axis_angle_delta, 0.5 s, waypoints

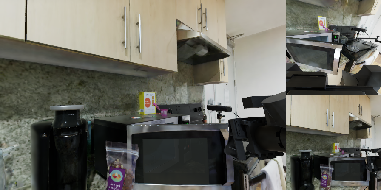R 313 -70 225, 59 -79 -19, -80 -60 2, 74. Camera 368 432 378, 47 -88 5, -88 -47 -2

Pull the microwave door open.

position: -1.2 -0.4 0.3; rotation: -0.17 -0.24 -0.96 1.1; gripper: 7.4
